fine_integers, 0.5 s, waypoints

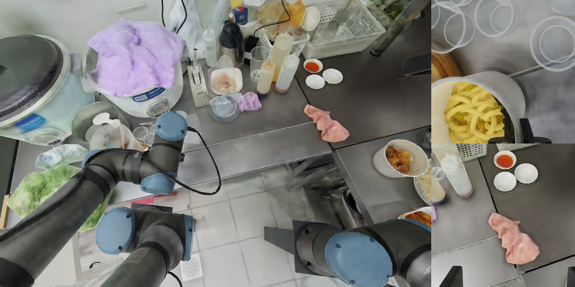R 368 -367 423, 48 1 -87, 1 -100 -1, 88. L 248 266 71, 1 35 -94, -4 -94 -35, 8. Camera 51 2 753, 38 10 -92, 10 -99 -7
36786,-36716,42343,-30300,-80,-7836,8760,24756,26604,7088,-27887,515,4,829

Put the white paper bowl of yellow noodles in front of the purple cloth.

36787,-36717,42346,-30300,-80,-7837,8760,25116,23981,14644,-27866,592,-6,784
